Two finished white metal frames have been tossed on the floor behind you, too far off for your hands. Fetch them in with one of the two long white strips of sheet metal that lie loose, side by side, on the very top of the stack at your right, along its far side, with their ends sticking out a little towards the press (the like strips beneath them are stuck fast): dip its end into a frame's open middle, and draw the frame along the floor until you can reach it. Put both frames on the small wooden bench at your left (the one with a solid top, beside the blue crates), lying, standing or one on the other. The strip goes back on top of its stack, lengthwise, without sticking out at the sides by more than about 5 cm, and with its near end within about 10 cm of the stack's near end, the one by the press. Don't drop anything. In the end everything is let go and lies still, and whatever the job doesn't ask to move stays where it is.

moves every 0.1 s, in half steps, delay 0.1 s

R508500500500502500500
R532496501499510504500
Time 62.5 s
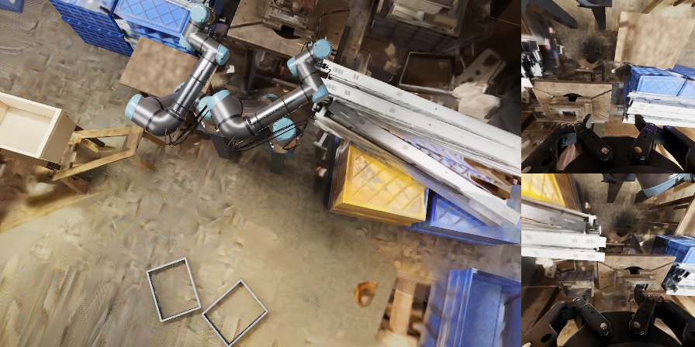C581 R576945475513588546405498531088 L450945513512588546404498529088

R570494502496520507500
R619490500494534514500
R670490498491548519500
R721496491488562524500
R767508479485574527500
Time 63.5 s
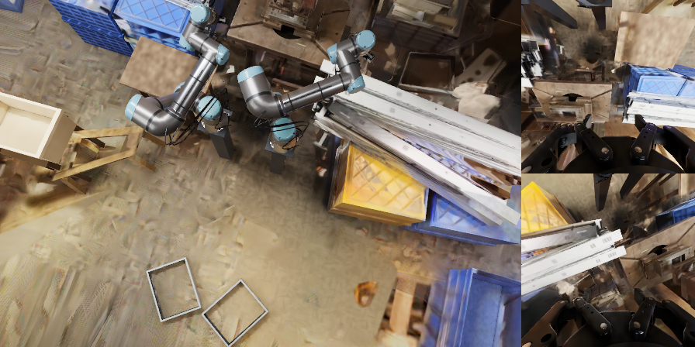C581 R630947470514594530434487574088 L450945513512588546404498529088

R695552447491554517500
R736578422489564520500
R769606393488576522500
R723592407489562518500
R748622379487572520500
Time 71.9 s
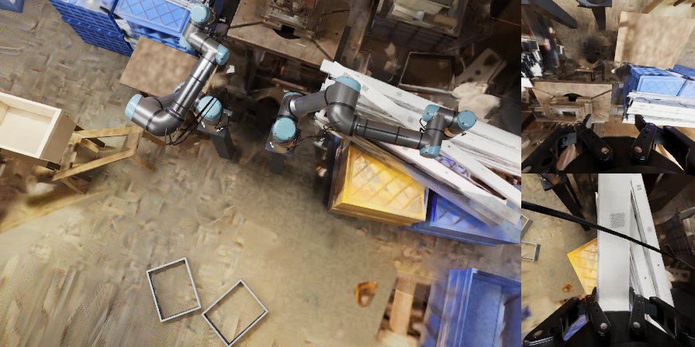C581 R710966367499600500561500579063 L450945513512588546404498529088

R491472484
R495482491
R496488495
R497490497
R499494498
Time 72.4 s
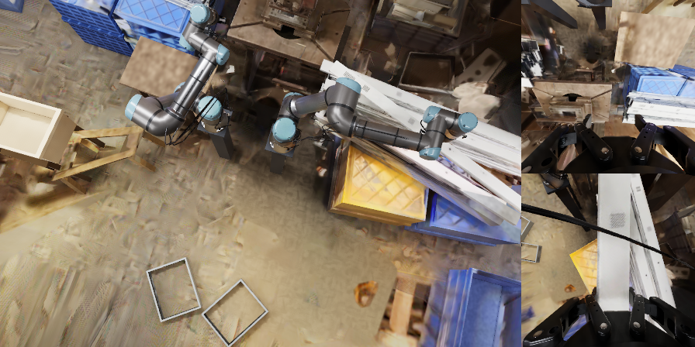C581 R709962364500600500562500578063 L450945513512588546404498529088

hold
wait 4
L496502501500498500500
L483504507498490501500
L462510513496480499500
L436516523494464500500
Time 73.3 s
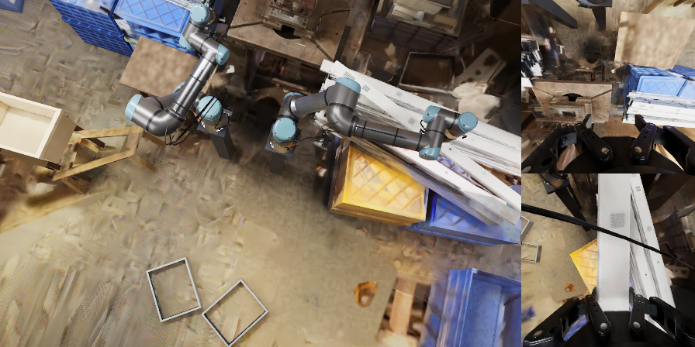C581 R709962364500600500562500578063 L449945514511588546404498527088

L405522530491450498500
L374528533491434497500
L341536534489418497500
L310542529488404495500
L280550519486390496500
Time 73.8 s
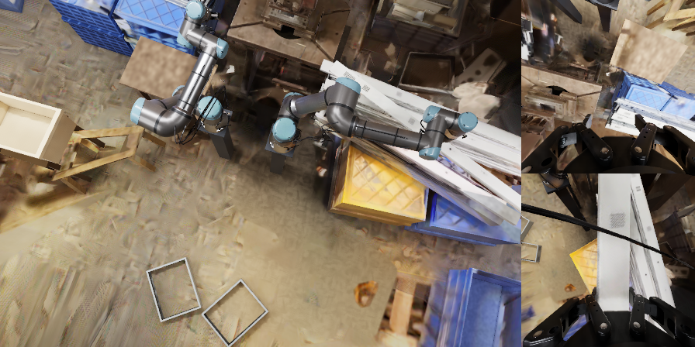C581 R709962364500600500562500578063 L432949518498590543400500496088

L252556502486378494500
L227562481486368494500
L285548478491396497500
L270554455491390497500
L253558427491382498500
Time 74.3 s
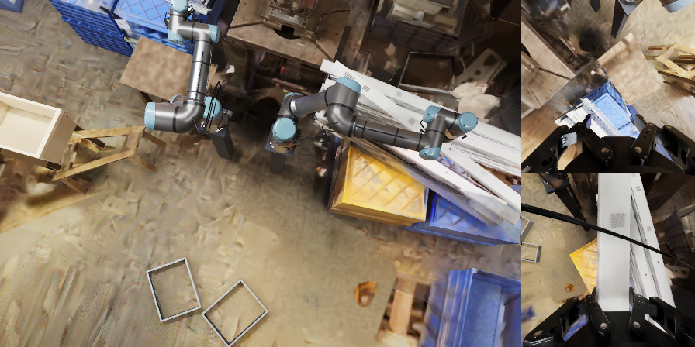C581 R709962364500600500562500578063 L397958518478593529420500440088

L302548436493404498500
L275556404493390498500
L257562370492378500500
L304550387494400500500
L284560349494386500500
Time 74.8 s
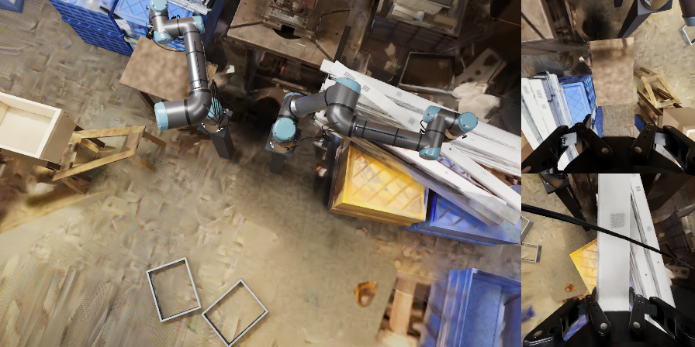C581 R709962364500600500562500578063 L362966505468594509467498406088

L276568308492374502500
L323556338494398502500
L312564295493384504500
L368546343495414504500
L356556296493398504500
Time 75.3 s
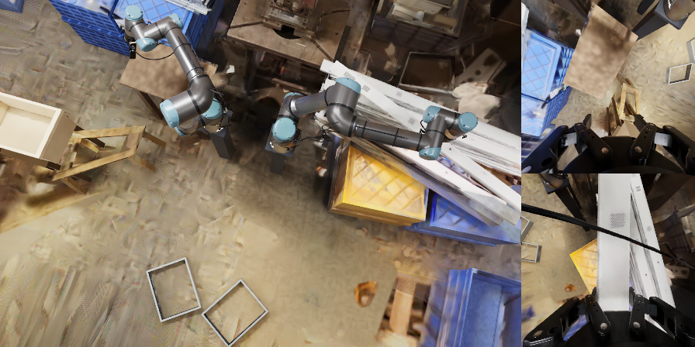C581 R709962364500600500562500578063 L334975480468594487523494403088

L355566249492384507500
L383556288491404505500
L387566244490390507500
L424548308491420505500
L428558263490406507500
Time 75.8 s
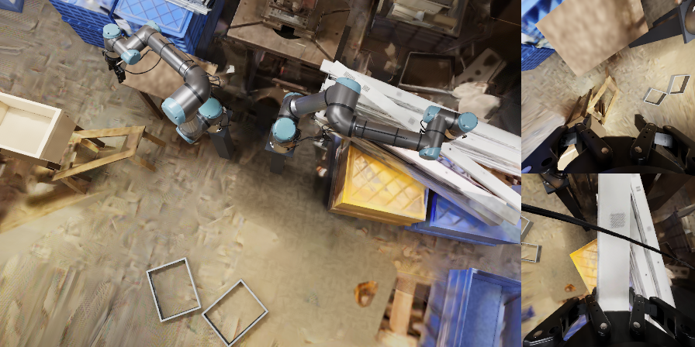C581 R709962364500600500562500578063 L315984447478592468569492428088

L441566223488394508500
L457554269490412507500
L472562235488400508500
L486544304489428505500
L500552273487416506500
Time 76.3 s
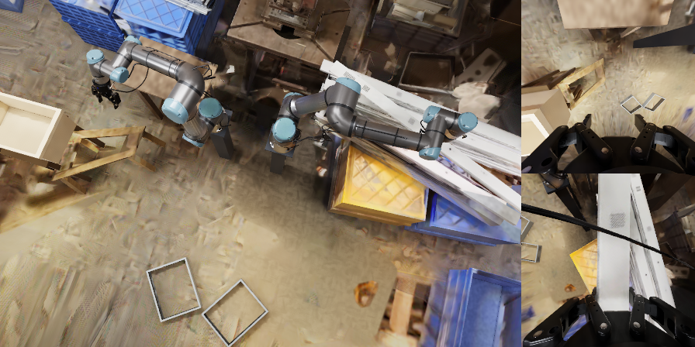C581 R709962364500600500562500578063 L308993411493589456595492469088

L517558247485410506500
L518548292487426504500
L537554272485420505500
L553554270485418505500
L569558261483414505500
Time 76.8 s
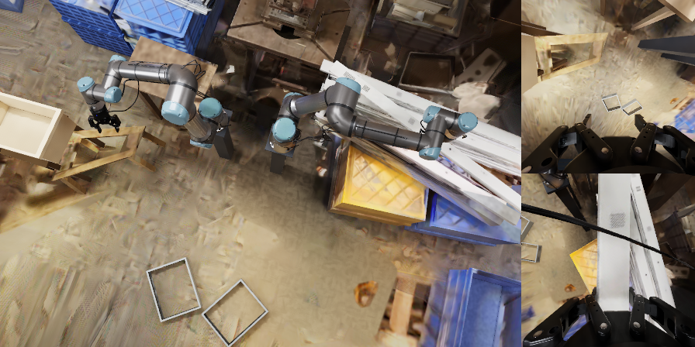C581 R709962364500600500562500578063 L310999378511586450599494510088

L581558265483416505500
L585554287482422503500
L582546319484434503500
L572536356488446501500
L555526396490462501500
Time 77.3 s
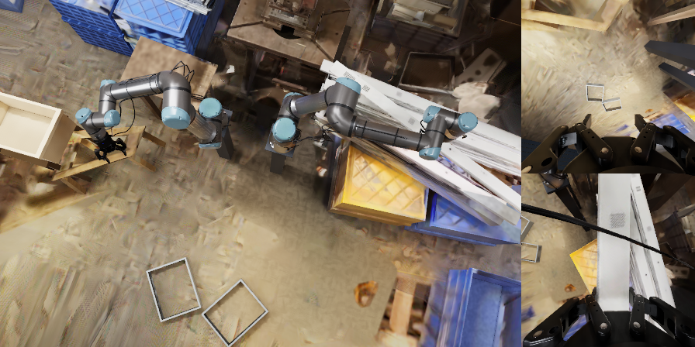C581 R709962364500600500562500578063 L322999346529582451587498548088

L535516433494476502500
L520510463496486501500
L511504480498492501500
L503502491
L501502496
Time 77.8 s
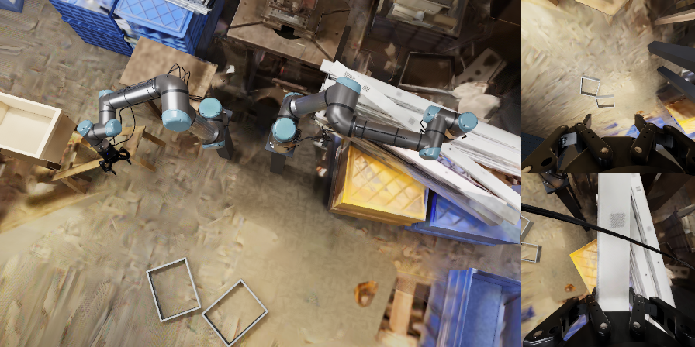C581 R709962364500600500562500578063 L326999338534581452582500557088

L501500496
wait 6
R500504494
R504514472502506501490
R508532437506512500490
R512556394510522499490
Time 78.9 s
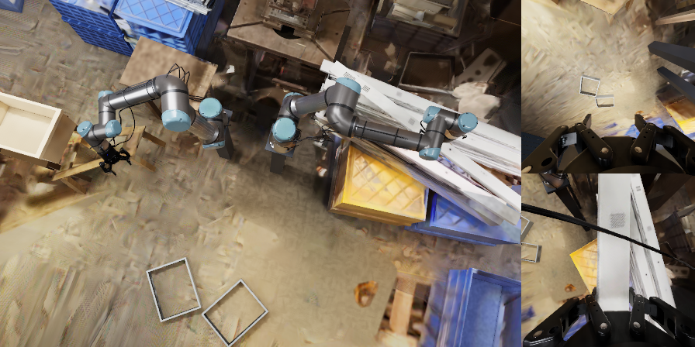C581 R709962363500600500563500578063 L326999338534581452582500558088

R514584344515532500490
R508608295520542498490
R498634246524550497490
R494610291520542496490
R479626258522548496490
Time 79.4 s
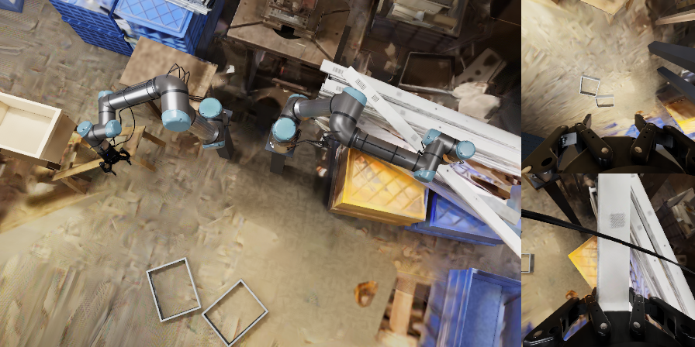C581 R711976335502600509577493564063 L326999338534581452582500558088

R478596321516536497490
R458620273520546496490
R463594325515534495490
R435624267521546494490
R446598318517536495490
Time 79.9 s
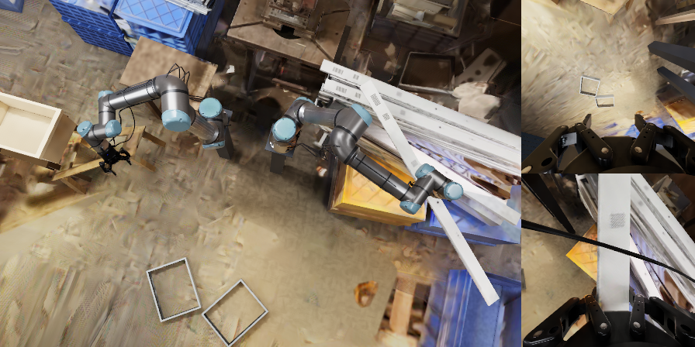C581 R706991305507598517588486545063 L326999338534581452582500558088

R410632258522550491490
R424604312517540493490
R379638252522554489490
R402608308516542491490
R350642252521556487490
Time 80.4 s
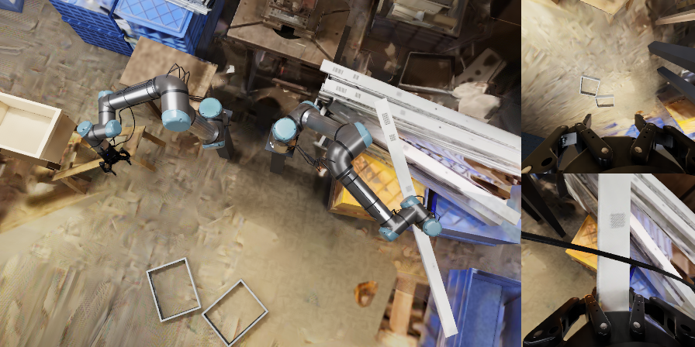C581 R694999272517596524595478522063 L326999338534581452582500558088

R377612309516544489490
R318644258521558486490
R351614315517546487490
R288646271520560484490
R330616327517546487490
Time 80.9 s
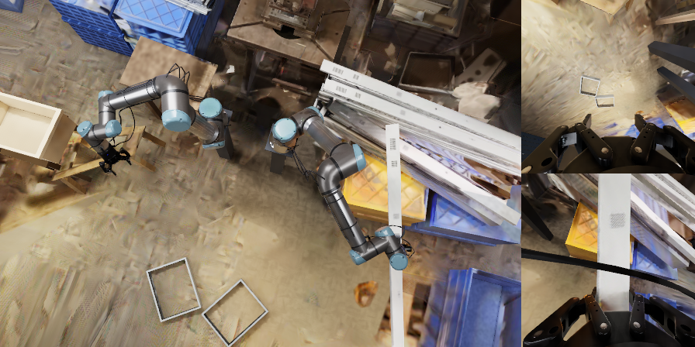C581 R671999240530592526595471494063 L326999338534581452582500558088

R371588373512534490490
R310616344514548485490
R350592382511538488490
R259632334517556480490
R303608371514546483490
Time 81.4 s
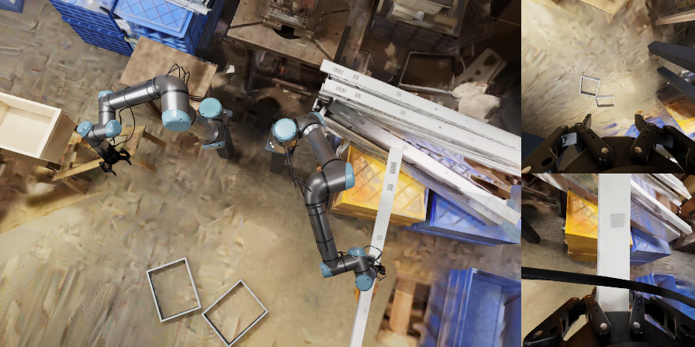C581 R646999216542588524589466471063 L326999338534581452582500558088

R223640346516560476490
R281610386511548482490
R334584420509536487490
R270608407509548481490
R319586432508538485490
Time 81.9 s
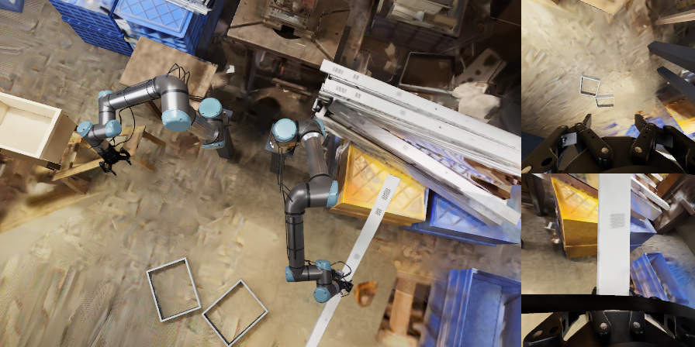C581 R613999198555582517576460448063 L326999338534581452582500558088

R225622417510556476490
R279598438509544481490
R204626437509558474490
R269598458507546481490
R204622466507558475490
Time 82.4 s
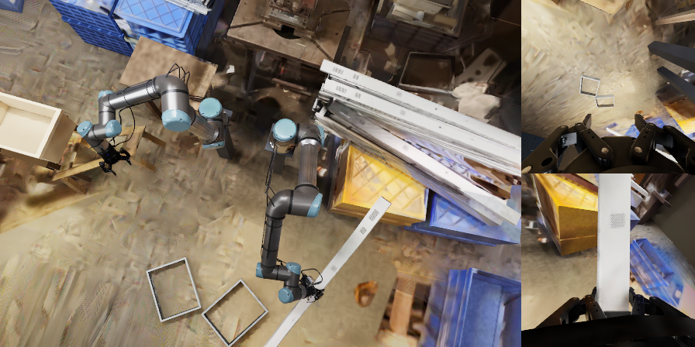C581 R576999186566575504555456429063 L326999338534581452582500558088

R271594480505546482490
R215614495505556475490
R282588502503544480490
R230606519503554476490
R293582520503542480490
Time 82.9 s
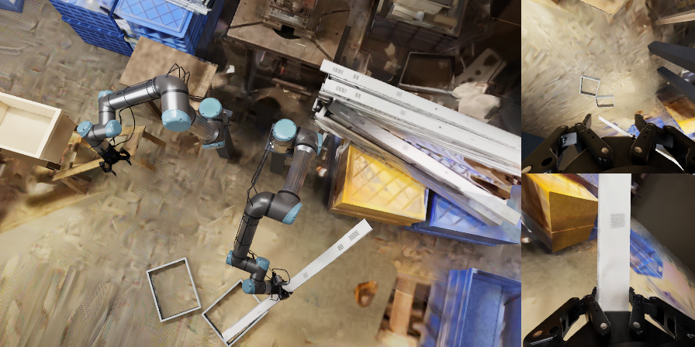C581 R538999184573567487530452417063 L326999338534581452582500558088

R249596539501552477490
R310574533501540483490
R272586553500548479490
R248594572497554476490
R297578562498544480490
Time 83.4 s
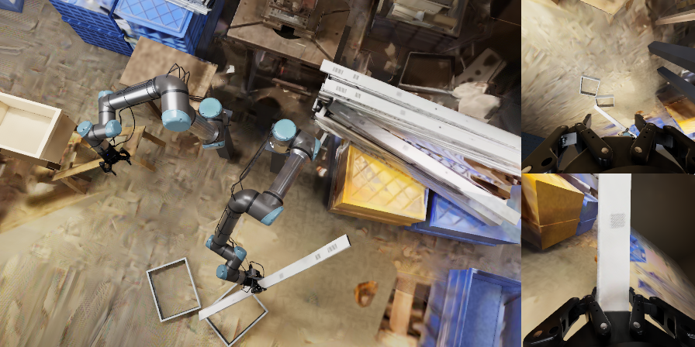C581 R504999189574560470504451413063 L326999338534581452582500558088

R285582578496548480490
R294580586496546480490
R299578595496546480490
R315572594494544481490
R348560585495536485490
